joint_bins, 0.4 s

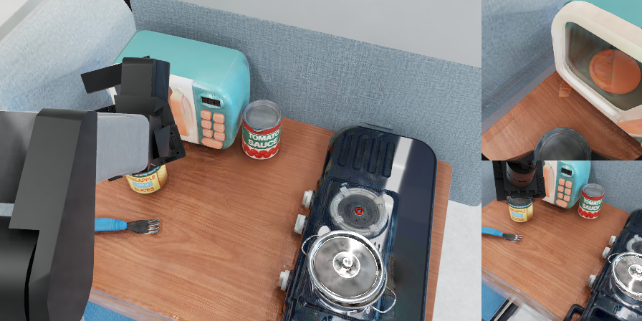R joints 17 100 52 -2 -20 -21, 368 154 53, 48 50 -72, 70 -71 -2, 63. Camera 16 -144 649, 55 21 -81, 35 -94 0

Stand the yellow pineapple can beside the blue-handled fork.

128 129 128 129 128 128 76
